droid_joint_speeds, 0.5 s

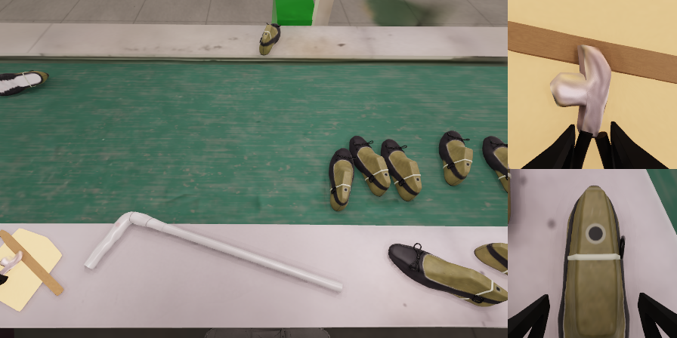R joints -50 -107 90 103 -32 -7 45, 299 -612 73, 15 26 -96, 87 -50 0, 73. L joints 10 107 -70 -96 74 4 20, 276 684 17, 31 -12 -94, -38 -93 -1, 29. Torso joints -336. Base. Head 0 57. Camera 161 62 679, 55 -1 -84, 0 -100 1

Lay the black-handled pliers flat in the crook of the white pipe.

[-0.06, -0.14, -0.16, 0.10, -0.01, -0.08, 0.19, 0.18, 0.00, 0.00, 0.00, -0.03, 0.00, 0.00, -0.01, 1.00, 0.000, 0.000, 0.000, 0.000, 0.00, 0.00]
